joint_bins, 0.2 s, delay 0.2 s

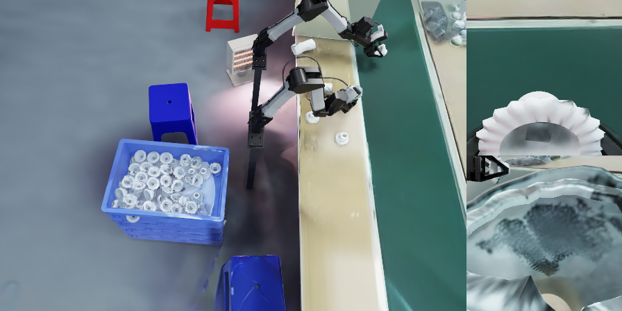R joints 12 121 48 57 -30 0, 465 -63 76, 70 67 -24, 66 -74 -14, 56. L joints 3 136 93 16 12 0, 645 250 81, 89 -16 -43, -13 -99 9, 69. Camera -53 -1111 1389, -3 46 -89, 100 7 0

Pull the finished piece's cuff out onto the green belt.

127 132 128 134 126 129 39 128 139 134 131 126 128 72
